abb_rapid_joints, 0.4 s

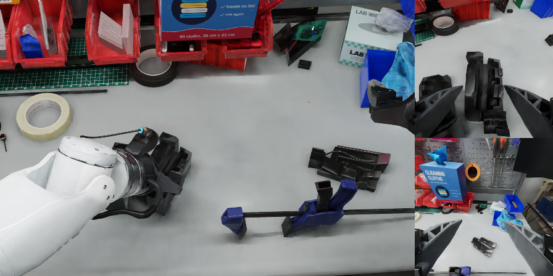R joints -22 -23 58 -106 116 59 -51, 588 -319 342, 90 4 -44, 4 -100 0, 76. L joints -7 -59 14 -75 -114 41 17, 648 39 46, 54 -30 -79, -48 -88 0, 76. Camera 90 -16 901, 60 -3 -80, -6 -100 0
T_ROB_R: MoveAbsJ [-21.7,-23.2,58.2,-105.8,115.8,59.1,-50.6], vmax, fine, tool0;
T_ROB_R: g_MoveTo 76.4;
T_ROB_L: MoveAbsJ [-6.8,-59.2,14.0,-74.9,-113.8,40.7,17.5], vmax, fine, tool0;
T_ROB_L: g_MoveTo 75.6;

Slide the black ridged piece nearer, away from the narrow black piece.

T_ROB_L: MoveAbsJ [-5.9,-60.6,14.4,-73.0,-112.4,40.3,15.8], vmax, fine, tool0;
T_ROB_L: g_MoveTo 35.8;
